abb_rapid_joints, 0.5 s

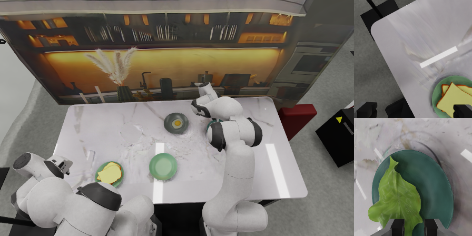R joints -6 44 8 -90 -26 110 -75, 623 -277 84, -33 -32 -89, 64 62 -46, 19. L joints 35 -17 26 -150 10 134 38, 206 583 244, 0 0 -100, 87 -50 0, 78. Camera -94 -4 1219, 55 -1 -84, -5 -100 -2
T_ROB_R: MoveAbsJ [-6.5,44.0,7.9,-89.9,-25.7,110.3,-74.7], vmax, fine, tool0;
T_ROB_R: g_MoveTo 19.5;
T_ROB_L: MoveAbsJ [34.9,-17.2,25.9,-149.7,10.1,133.7,37.5], vmax, fine, tool0;
T_ROB_L: g_MoveTo 78.0;

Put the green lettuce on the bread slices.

T_ROB_R: MoveAbsJ [-8.3,47.2,7.6,-91.8,-25.3,117.0,-72.5], vmax, fine, tool0;
T_ROB_R: g_MoveTo 21.6;
